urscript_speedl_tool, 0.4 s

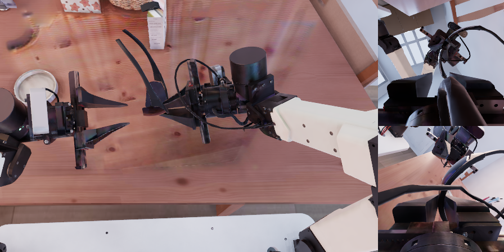R -10 555 267, -96 27 -6, -25 -74 63, 8. L -75 517 236, 99 -6 13, -14 -27 95, 30. Camera 725, 8 92 39, 100 -8 0

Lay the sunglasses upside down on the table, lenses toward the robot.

speedl(in_tool([0.013, 0.001, -0.005, -0.09, 0.05, 0.05]), a=5) # right
rq_move(255) # right
speedl(in_tool([-0.003, -0.001, 0.013, 0.06, -0.04, 0.06]), a=5) # left
rq_move(168) # left
